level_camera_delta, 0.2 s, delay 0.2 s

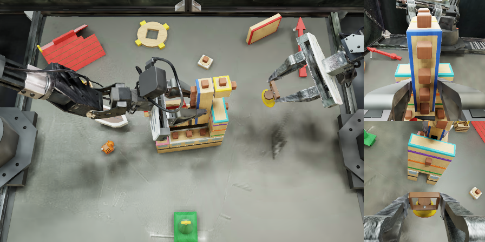R 197 658 344, -72 69 -11, -30 -16 94, 38. L 38 677 323, 96 25 13, 13 1 -99, 31. Camera 839, 0 92 38, 100 0 0

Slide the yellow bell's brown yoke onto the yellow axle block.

R490476500487510513462 L500500500500500500469
